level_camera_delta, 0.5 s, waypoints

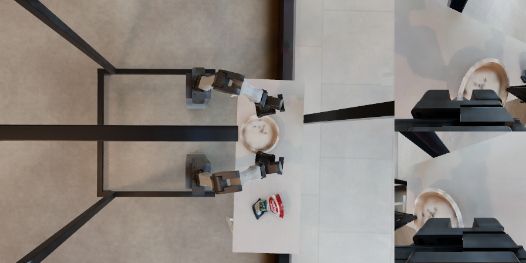R 386 1928 -113, 33 86 38, 1 40 -92, 11. L 388 1931 98, 31 88 -35, 4 -38 -92, 12. Camera 1998, 2 100 0, 100 -2 0

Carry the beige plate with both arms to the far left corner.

R609503627500502500489 L609500624497504497488
